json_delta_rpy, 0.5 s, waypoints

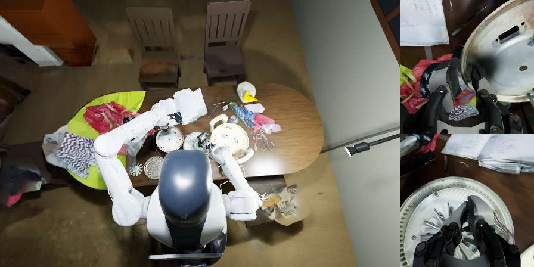R 429 -49 109, 62 69 -39, 69 -71 -15, 0. L 483 165 190, 7 3 -100, -95 -30 -8, 16. Camera 66 -49 1324, 31 -2 -95, -2 -100 1

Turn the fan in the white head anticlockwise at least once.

{"right": {"position": {"x": 1.9, "y": 13.8, "z": 0.3}, "rotation": {"roll": -0.3, "pitch": 0.4, "yaw": 0.2}}, "left": {"position": {"x": -0.1, "y": 0.2, "z": -0.2}, "rotation": {"roll": 0.0, "pitch": -0.1, "yaw": 0.0}, "grip": 0.00}}
